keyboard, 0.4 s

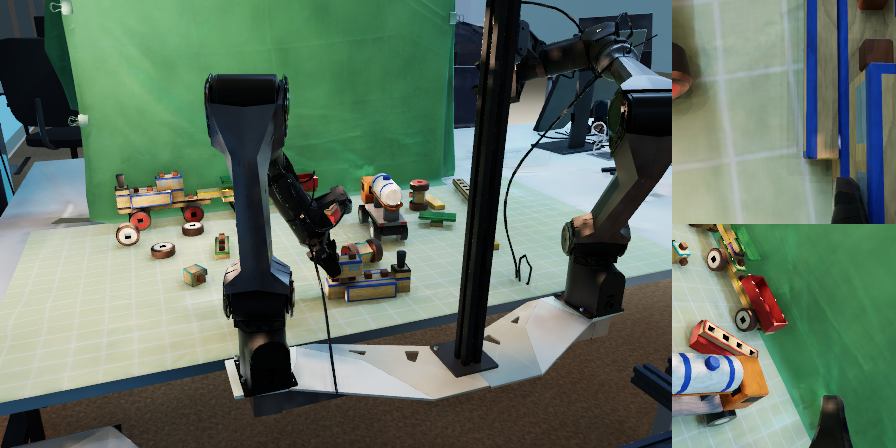R 288 118 1105, -77 30 57, 21 -72 66, 51. L -4 432 911, 49 86 11, 19 2 -98, 31. Camera 499, 0 36 93, 100 0 0

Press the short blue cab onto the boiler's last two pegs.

L> f3 w1 x12
